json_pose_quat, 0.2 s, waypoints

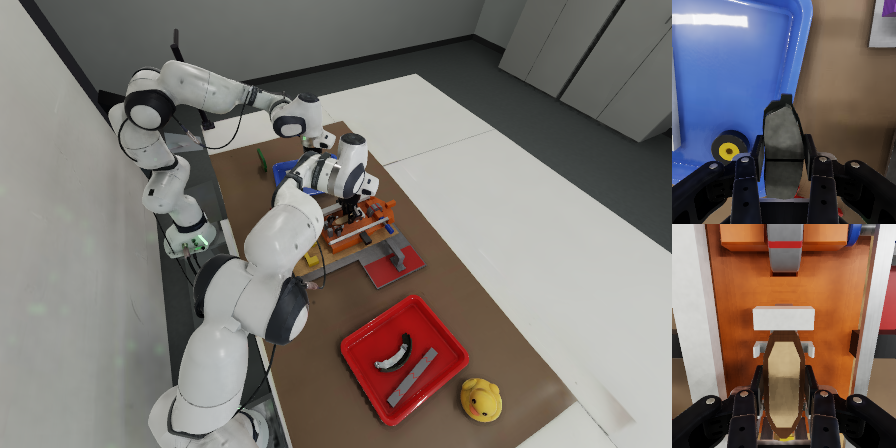R 559 33 159, 0 1 -100, 4 -100 -1, 37. L 545 321 142, 0 1 -100, 3 -100 -1, 38. Camera 245 -528 951, 26 55 -79, 90 -43 0
{"right": {"position": [0.559, 0.033, 0.159], "rotation": [0.005, -1.000, -0.021, 0.002], "gripper": 0.037}, "left": {"position": [0.545, 0.321, 0.142], "rotation": [0.005, -1.000, -0.017, 0.000], "gripper": 0.038}}

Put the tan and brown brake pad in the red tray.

{"right": {"position": [0.544, 0.031, 0.159], "rotation": [0.004, -1.000, -0.019, 0.002], "gripper": 0.000}, "left": {"position": [0.546, 0.320, 0.142], "rotation": [0.004, -1.000, -0.018, -0.001], "gripper": 0.000}}
